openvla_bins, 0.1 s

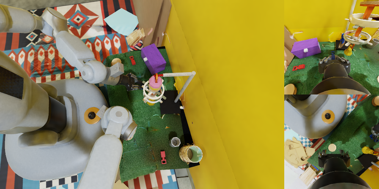R -74 181 765, 1 34 94, 58 -77 28, 72. L 10 -45 865, 70 16 69, 12 93 -34, 19. Camera 848, 0 -35 -94

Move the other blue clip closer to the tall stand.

128 128 128 128 128 128 181 118 144 123 127 134 146 17
